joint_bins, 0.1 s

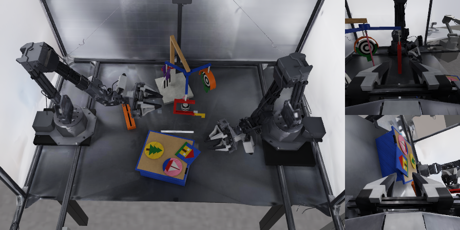R joints 14 10 71 -9 -69 -67, -119 -127 107, -39 90 -22, 27 34 90, 35. L joints 3 -11 64 8 -54 -4, 0 74 232, -4 -100 1, -100 4 -1, 40. Camera -742 4 1206, 57 1 -82, 3 -100 0

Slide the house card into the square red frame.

128 143 126 133 106 103 151 127 128 128 127 128 128 181
